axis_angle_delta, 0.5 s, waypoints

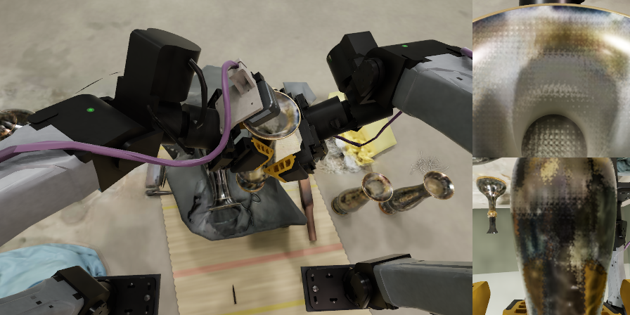R 240 -64 509, -12 86 -49, -99 -12 4, 92. L 235 -55 541, 9 -87 -48, -99 -14 7, 48. Camera 55 1 887, 39 -4 -92, -4 -100 2

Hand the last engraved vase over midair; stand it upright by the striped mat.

right position: 0.0 0.2 0.3; rotation: -0.58 -0.69 0.43 1.8; gripper: 9.3
left position: 0.3 -0.3 1.4; rotation: -0.60 -0.80 -0.02 4.0; gripper: 2.8
